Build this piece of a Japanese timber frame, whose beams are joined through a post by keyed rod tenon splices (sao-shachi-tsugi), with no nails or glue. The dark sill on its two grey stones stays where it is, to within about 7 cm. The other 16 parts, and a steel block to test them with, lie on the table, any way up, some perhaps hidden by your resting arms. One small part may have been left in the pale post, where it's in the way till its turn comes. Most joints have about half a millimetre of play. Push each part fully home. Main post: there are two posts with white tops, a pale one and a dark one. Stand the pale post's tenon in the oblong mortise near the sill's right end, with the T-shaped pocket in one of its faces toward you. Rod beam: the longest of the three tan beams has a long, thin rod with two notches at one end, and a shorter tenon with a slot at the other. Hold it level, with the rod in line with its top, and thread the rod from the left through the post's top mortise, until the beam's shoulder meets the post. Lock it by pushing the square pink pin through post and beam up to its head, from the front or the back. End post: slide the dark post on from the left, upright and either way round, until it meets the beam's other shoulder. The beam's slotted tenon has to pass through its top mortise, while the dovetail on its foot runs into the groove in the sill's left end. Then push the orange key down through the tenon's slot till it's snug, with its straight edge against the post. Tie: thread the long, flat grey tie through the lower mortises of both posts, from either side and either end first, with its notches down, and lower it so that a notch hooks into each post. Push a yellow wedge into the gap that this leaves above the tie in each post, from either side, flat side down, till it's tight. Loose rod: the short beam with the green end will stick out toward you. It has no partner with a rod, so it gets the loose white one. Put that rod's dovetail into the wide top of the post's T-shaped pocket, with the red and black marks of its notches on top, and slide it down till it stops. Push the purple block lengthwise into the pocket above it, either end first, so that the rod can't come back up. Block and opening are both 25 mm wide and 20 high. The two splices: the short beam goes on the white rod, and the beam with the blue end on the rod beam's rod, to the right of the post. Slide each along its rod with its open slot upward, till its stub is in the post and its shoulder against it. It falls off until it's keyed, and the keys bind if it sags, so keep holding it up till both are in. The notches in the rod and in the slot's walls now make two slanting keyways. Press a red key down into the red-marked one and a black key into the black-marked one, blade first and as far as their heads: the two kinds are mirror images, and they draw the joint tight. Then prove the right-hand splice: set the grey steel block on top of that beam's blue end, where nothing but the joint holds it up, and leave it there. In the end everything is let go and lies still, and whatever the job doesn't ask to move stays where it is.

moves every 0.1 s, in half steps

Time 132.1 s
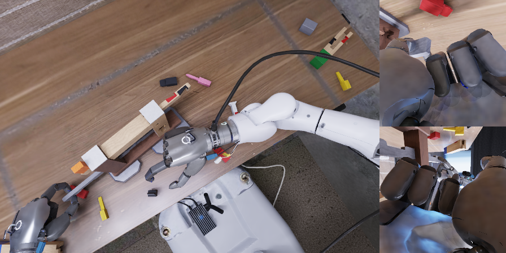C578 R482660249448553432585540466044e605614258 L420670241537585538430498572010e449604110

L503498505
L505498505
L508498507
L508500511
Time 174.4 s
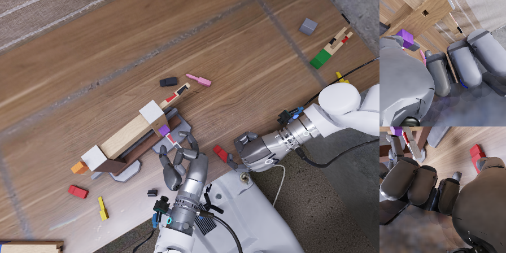C578 R532675270455585527574520564032e644607238 L488656274441518579579493561044e453619132

R528528466533494501500e539520422
R527518474529496500500e536510429
R525508481525498501500e530504440
R521502485518498500500e525498454
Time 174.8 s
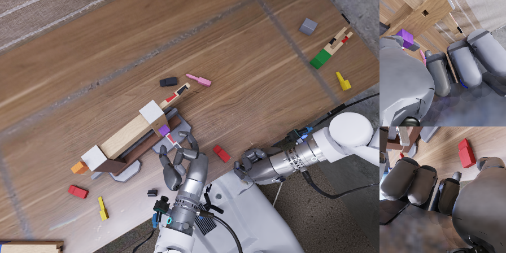C578 R538679265454578542573506569032e650610226 L488656274441518579579493561044e453619132

R514498491512498499500e517498472
R504496497e506498489
R498496500
hold
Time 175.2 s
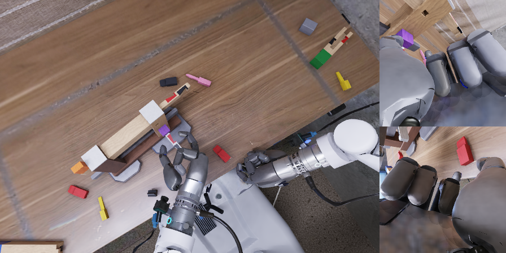C578 R539679265454577544572504569032e652610223 L488656274441518579579493561044e453619132

hold
hold
R475516499500502502518
R452534496500504502518
R444542487498502500510
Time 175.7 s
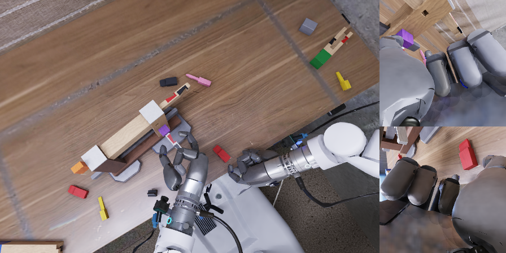C578 R533682265454576546573503568049e649613224 L488656274441518579579493561044e453619132

R456544497498500500490e469520527
R468544513498500500489e472512530
R486534513498500498488
R493520506498500498494
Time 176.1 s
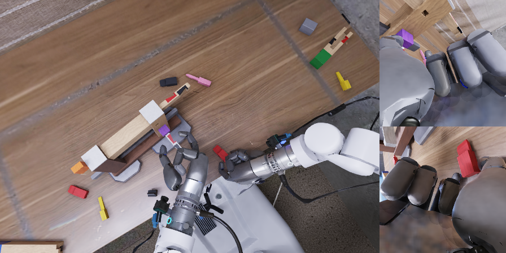C578 R528689267454576545574504568035e644616228 L488656274441518579579493561044e453619132

R496510501500500500488
R500508498500500500490
R500508498500500500484e502492510
R502510498498500500489e502490512
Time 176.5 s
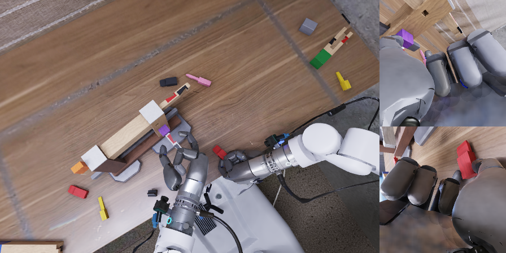C578 R527690267453576546574505567021e643616229 L488656274441518579579493561044e453619132

R504510497500498498482
R504510497500500498482
R505510497500500498482
R505508497
R505508497
R505486497
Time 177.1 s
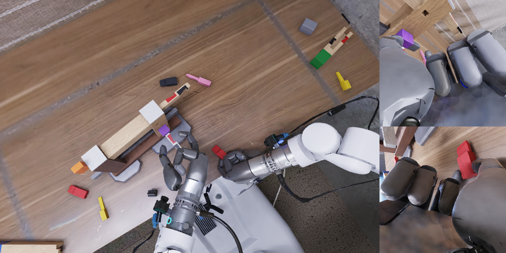C578 R527690267453576545573505568020e644615230 L488656274441518579579493561044e453619132

R505464497
R502444502
R495434507
R497456507
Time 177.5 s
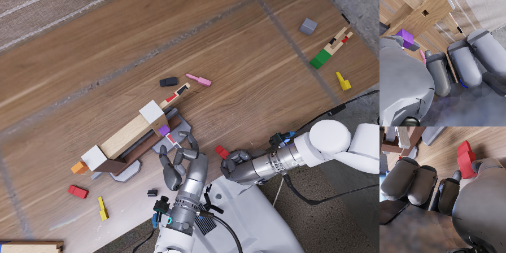C578 R528681266454577545574504568020e645613231 L488656274441518579579493561044e453619132

R497480505
R498494500
R498494500
R498494500
R498494500
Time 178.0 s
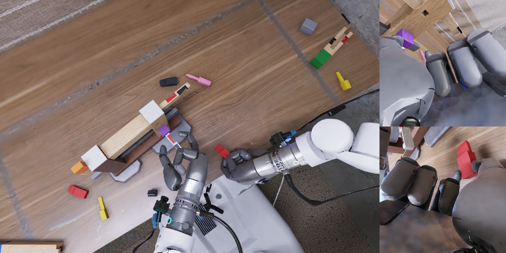C578 R528680267454576545574504568020e646612231 L488656274441518579579493561044e453619132

R498496500
hold
hold
hold
R502484491487494499490 L489460504498502492486
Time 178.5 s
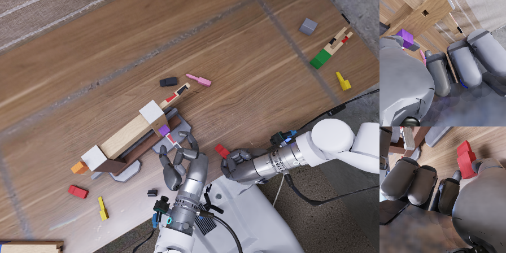C578 R528679265453577543573506568020e645612231 L488656273442521578579493561042e452618133

R504470481475486499490 L478420511496506482486
R504468491477488499490 L459378519502510479494
R507476494479490498490 L451368518501510477500
R505486493483492497490e496468540 L450372513499510474500
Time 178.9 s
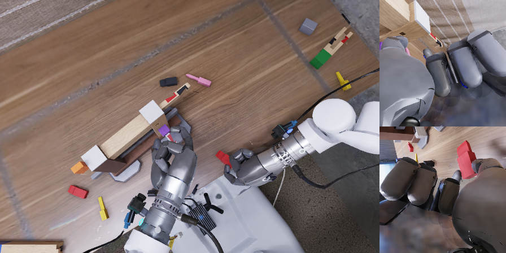C578 R528673262450583526566517573020e643610237 L484637275453535581581479555032e444609132

R504492497489496498490e500464537 L449372509500510471500
R504502501 L447376499499512465500
R504504497 L445384489495514458500
R502504500 L446400477494516452500
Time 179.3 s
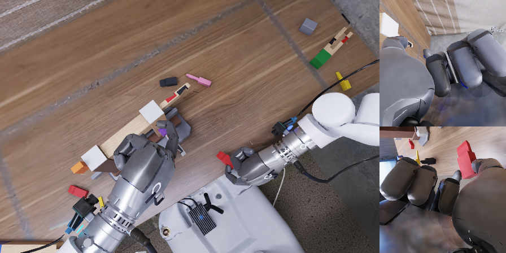C578 R529672262450584523566519573020e643605241 L479615272477549584576456547032e437597130

Re503480514 L450418466494516450500
Re504476518 L461464443491516447500
R502506502 L475502428490518445500
R499504496 L488548415489518447500
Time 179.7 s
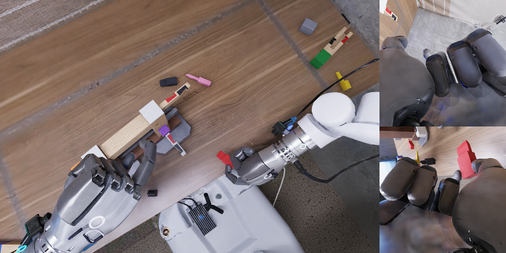C578 R528672262450584523566519573020e644603243 L475607260511555582560430539032e437592124

L498568411487516450500e526530460
L503574426488510464500e528542468
Re503478514 L505566444492506473500
Re503478514 L506544462496504482500
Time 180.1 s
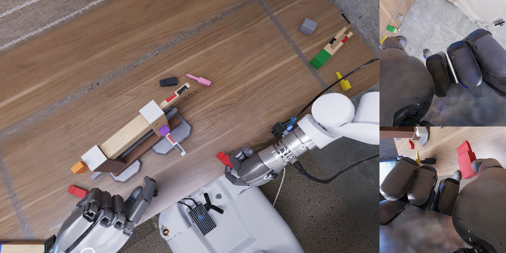C578 R529672262451584523566519573020e644601244 L476619247531555578545420539032e441597119

L504534473498504488500
L501518485499502494500e511520496
L499510496e508516498
hold
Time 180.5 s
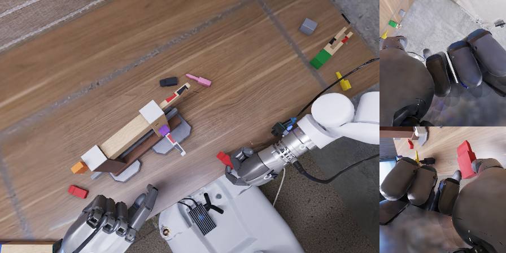C578 R529673262451584523566519573020e644601244 L477622244534554576543418539032e443600118

hold
hold
hold
hold
R471470496496500511490
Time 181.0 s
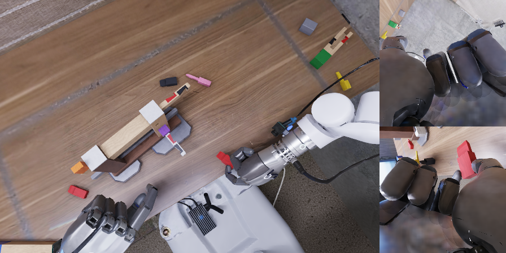C578 R528672262450584522566520573020e644601245 L477622244534554577543418539032e443600118

R440440494490502522490
R419420494490502529490
R418418499490504531490
R414414498489504533490
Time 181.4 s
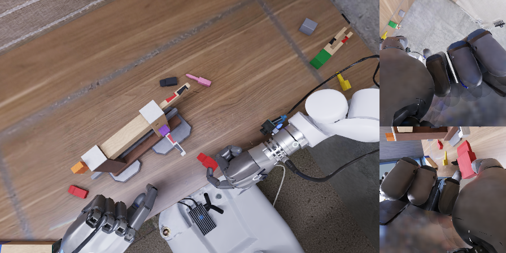C578 R512657259435574517561538569020e640606245 L477622244534554577543418539032e443600118

R414414498488504531490e467528509
R413414496488504531490e461528510
R415420495490502531490
R429434492491502526490
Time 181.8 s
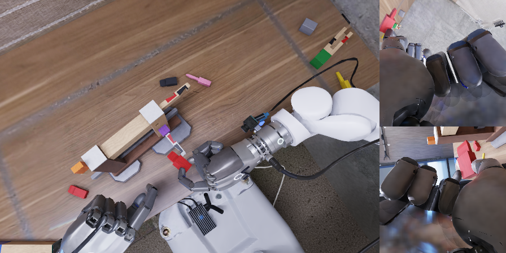C578 R495640258420559513552556565020e632612246 L477622244534554577543418539032e443600118

R442444496492502520490
R460462496493502514490
R471474498494502511490
R486490501
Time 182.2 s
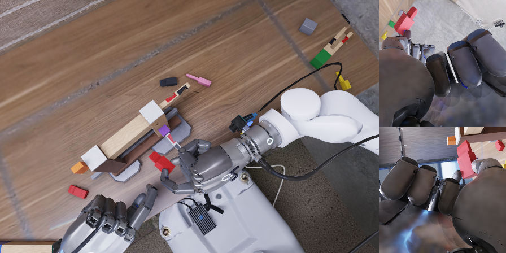C578 R488633257415551512547563561020e627616245 L477622244534554577543418539032e443600118

R496498501e499496506
Re501494506
hold
hold
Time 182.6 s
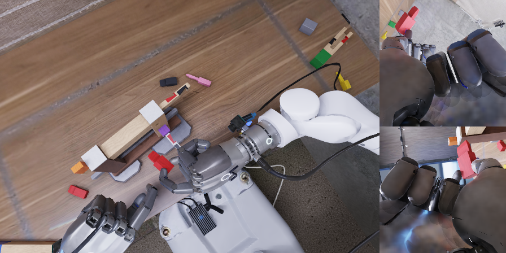C578 R488632257415551512547564561020e627616246 L477622244534554577543418539032e443600119

hold
L499514527
L500526551
L504522550
L511516543
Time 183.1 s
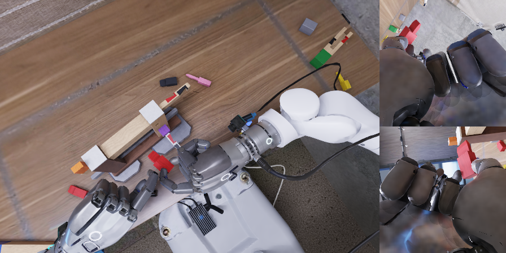C578 R488633257415551512547564561020e627616246 L477627252533555577543419539032e443605125

L516516536
L518516529
L515514523500504500500
L514512518e511522522
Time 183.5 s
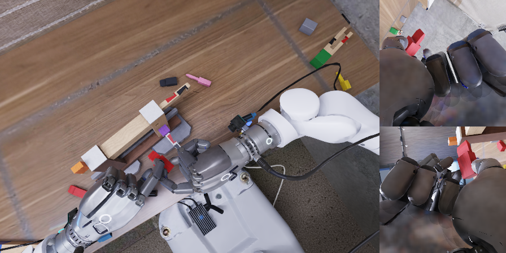C578 R488633257415551512547564561020e627616246 L479630256534555576543419539032e444609130

L515506511e511520514
L514502509
L512506508
L512508508
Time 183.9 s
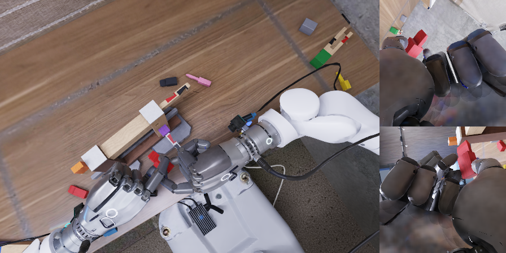C578 R488633257415551512547564561020e627616246 L481632259534555576544419539032e446612132

L512510508
L509506506
L505502503
hold
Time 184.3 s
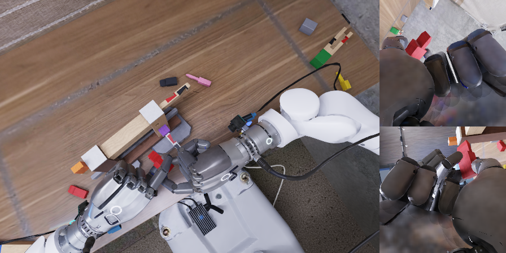C578 R488633257415551512547564561020e627616246 L483633259534555576543419539032e447613133

L502498500500500500468
L502498500500500500468
L500498500500500500486
L500498500500500500486
L502500500500500500486
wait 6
R500500500500500500527
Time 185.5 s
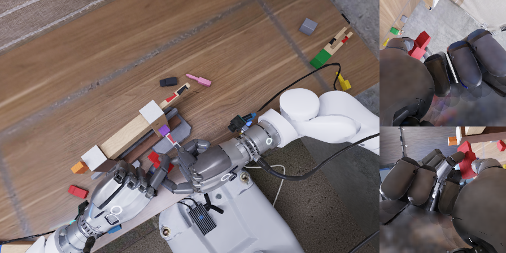C578 R488633257415551512547564561021e627616246 L483633259534555576543419539016e447613133

R500500500500500500527
R500500500500500500521
hold
hold
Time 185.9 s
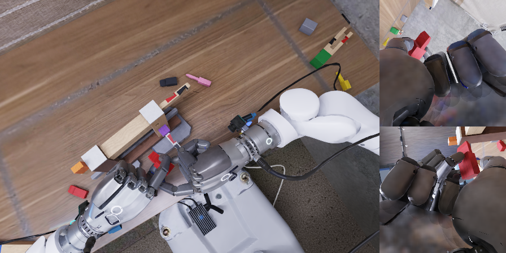C578 R488633257415551512547564561042e628616246 L483633259534555576543419539016e447613133

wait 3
R502500500
R524492489
R546484478
R551468489492502502500
R546458505484506503500
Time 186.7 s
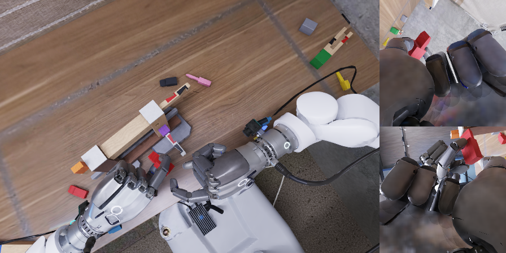C578 R496628255415551510547567557042e635612244 L483633259534555576543419539016e447613133

R524440546471514508500
R503428575459518511500
R493424593457520509500e483498518
R491424594457518509500e480498521
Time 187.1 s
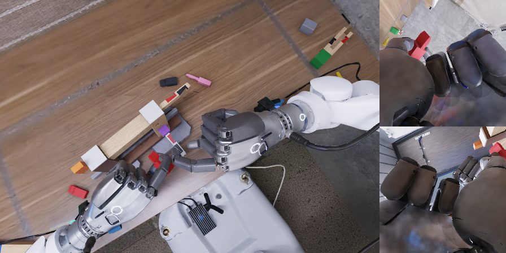C578 R496613268412547505547583529042e635611244 L483633259534555576543419539016e447613133

R493440575467514507500
R495458556475512505500
R497474535482508504500
R497482525490504502500
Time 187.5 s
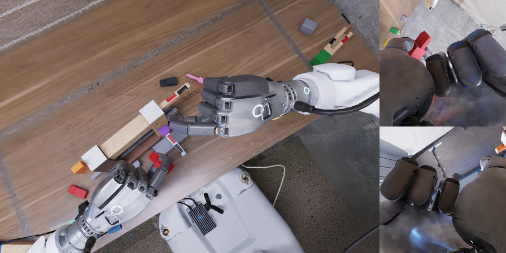C578 R495605277411545503545589512042e633611246 L483633259534555576543419539016e447613133

R499490513
R499496506
hold
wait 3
L503502505e500502502
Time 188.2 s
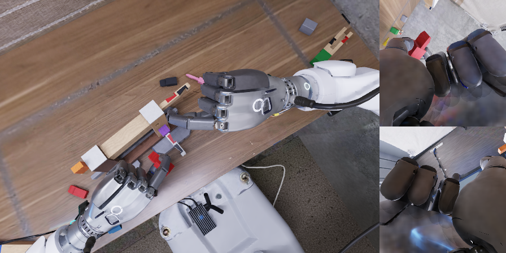C578 R495605278411545503545589511042e633611247 L483633259534555576543419539016e447613133

L514510518498496500490e503504505
L528522535492490500490e506508509
L546530545487488499490e507512515
L562538550484486499490e508514521
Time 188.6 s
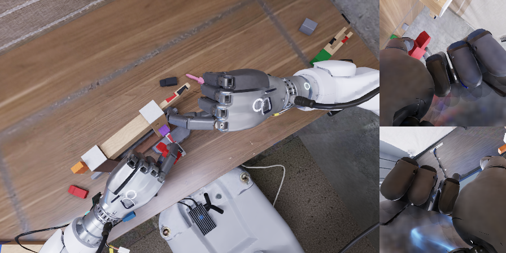C578 R495605279411545503545589510042e632611247 L488639267528560575539422548016e448615135

L570544551479486498490e511516522
L577550545475486497490e512516526
L579556537473486496490e512516526
L580558522471488496490e511514524
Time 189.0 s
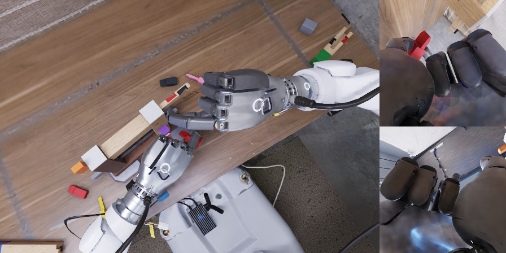C578 R495605279411545503545589510042e632611247 L501650276521573565531432566016e450618139

L577558506469490496490e510512520
L567548498473492496490e510510518
L554538493479496496490e507508515
L535524493485498499490e504504509
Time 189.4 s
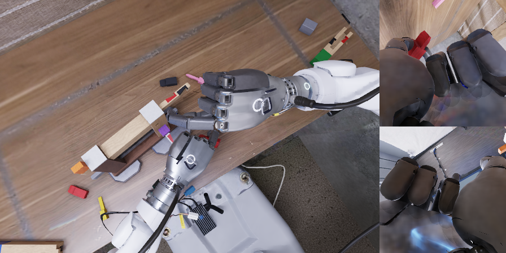C578 R495605279411545503545589510042e632611247 L512660275520583552525445579016e452620142

L516508497494500499490e501502506
L504496501
L500496502
L498496502
L498496502
L498496502
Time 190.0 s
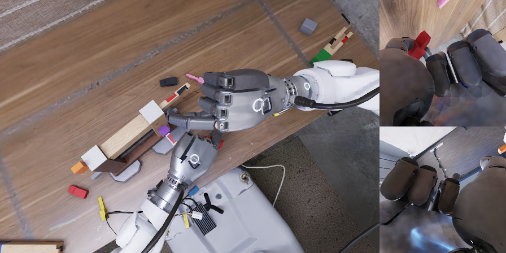C578 R495605279411545503545589510042e632611247 L513660275520584551525446580016e452620143

hold
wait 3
L507516503489492506490
L513534503478482513490
L527540504472478514490
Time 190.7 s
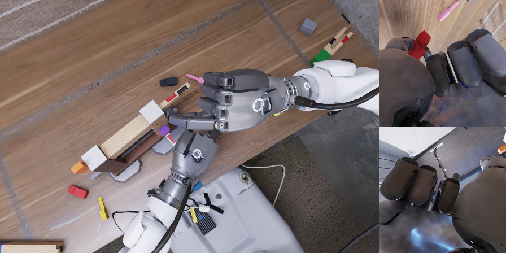C578 R495605279411545503545589510042e632611247 L512663277512589545522454586016e454621144

L537550500466476515490
L540554504463470520490
L544556507461468520490
L551558508464472516490
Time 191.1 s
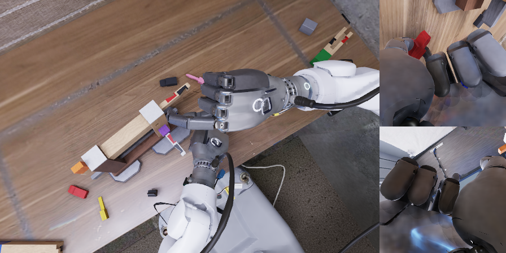C578 R495605279411545503545589510042e632611247 L517677277488598516504484599016e466629154

L545566509466474515490
L530558506479486508490
L521542504494498501490
L502532502
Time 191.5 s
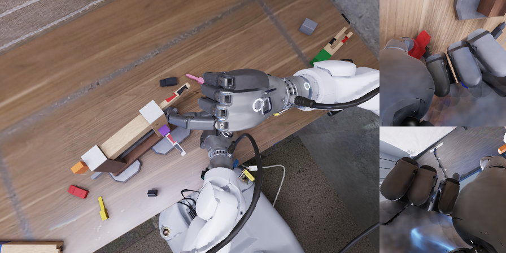C578 R495605279411545503545589510042e632611247 L521686279482598504496495600016e476631163

L500528498
L504520497
L503514495
L504508497
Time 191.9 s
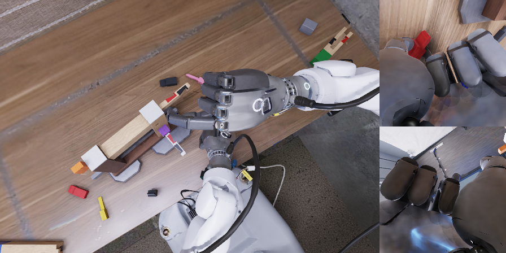C578 R495605279411545503545589510042e633611247 L521690279482598504496496600016e476632162

L502504498
L502504498
L502502498
L502502498
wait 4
R518520529489510494508 L500502500500500500527
R534538556477518488508 L500502500500500500527
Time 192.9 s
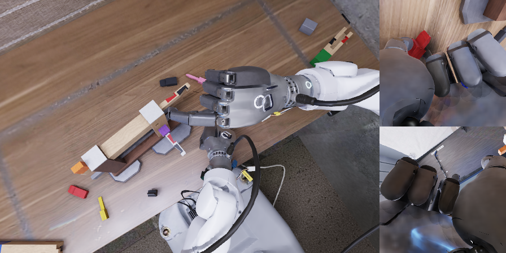C578 R497606281412547503547588504047e634611246 L521690278482598504496496600026e476632162

R540556573472522483500 L500500500500500500520
R538560572472522481500 L500498500
R532564567472524481500 L504472499
R528564564472524481500 L508448498
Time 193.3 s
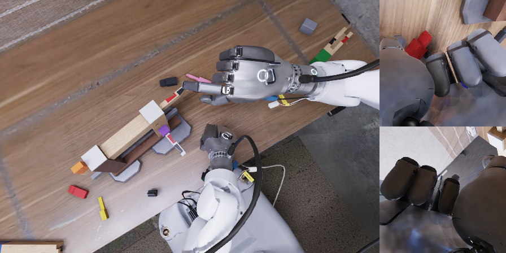C578 R504618295419558506556580478049e638609244 L522688277482598502496497600037e476632162

R521564559470522484500 L504426499
R519564559470522484500 L493418497
R511570555470522482500 L470418486
R506572550472522481500 L452420475
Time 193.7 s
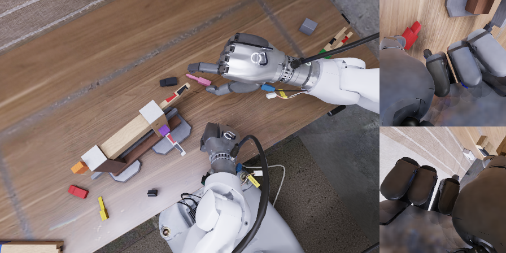C578 R507631307428569504559565453049e637610244 L520674274482598503496497600037e472630162

R499570545472522483500 L446432475
R497572544470522484500 L451442480
R490576541468522484500 L467460487
R486578540470522482500 L476470493
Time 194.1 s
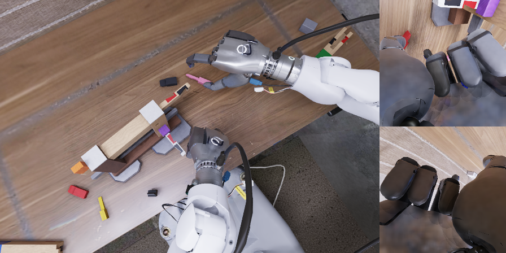C578 R506646316437578499557545431049e631614245 L512665270482598503496496600037e466628158

R475590538465526481500 L489484496
R467600540461528480500 L494492501
R458608533459528478500 L498496500
R454606532461528478500 L498496500
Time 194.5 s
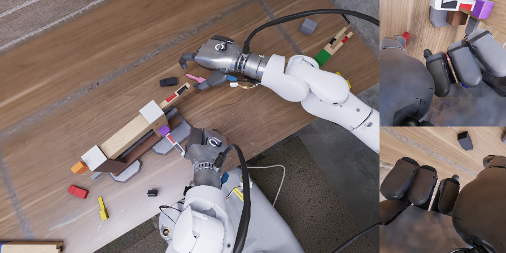C578 R500666323448585488546516412049e618620247 L511664270482598503496496600037e465628158

R457586519472520485500e417520511 L498496502
R468568511481514490500e436514505
R483548508488510492500
R489532506493506495500 Le491492506
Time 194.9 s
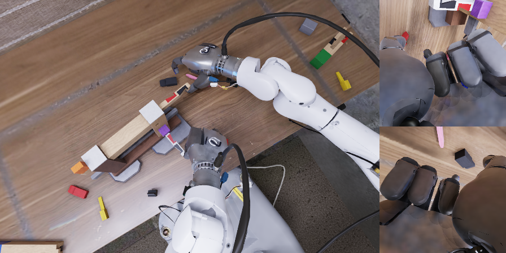C578 R494678325453586482538502407049e606622249 L511663270482598503496496600037e465627158

R495516503 Le491492506
R500508500
hold
hold
hold
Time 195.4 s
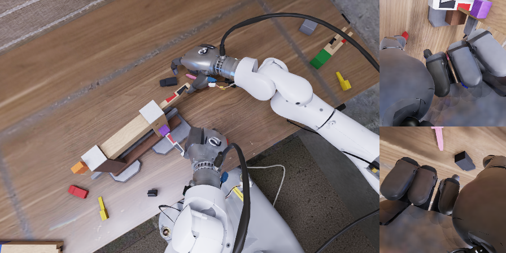C578 R493680325453586482537501407049e604622249 L511663270482598504496496600037e464627158

hold
hold
hold
R481518514
R461536531
